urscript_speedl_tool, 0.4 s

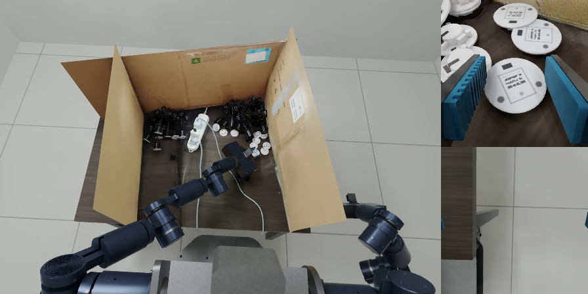R 482 1057 211, 0 95 32, 100 1 -1, 92. L 186 1201 490, 69 53 49, 57 2 -82, 37. Camera 1221, 2 92 40, 100 -2 0

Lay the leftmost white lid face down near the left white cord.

speedl(in_tool([0.000, 0.000, 0.000, 0.00, 0.00, 0.00]), a=5) # right
rq_move(1) # right
speedl(in_tool([-0.010, -0.002, -0.001, 0.00, -0.01, -0.01]), a=5) # left
rq_move(110) # left
